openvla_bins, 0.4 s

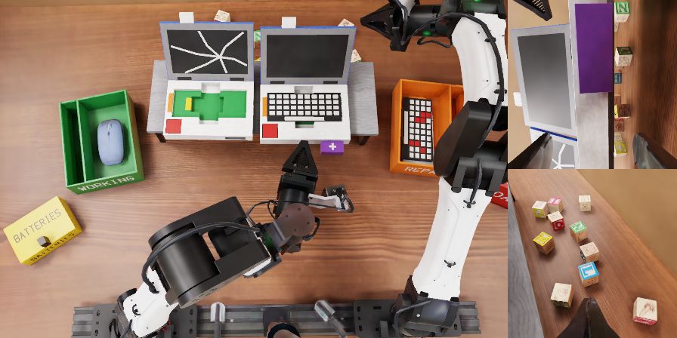R 229 -300 862, -79 -20 58, 43 -85 29, 0. L 97 -31 848, 23 -89 40, -3 40 92, 56. Camera 902, -2 -31 -95

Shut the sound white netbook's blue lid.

127 128 127 128 127 128 0 128 128 128 128 128 128 150
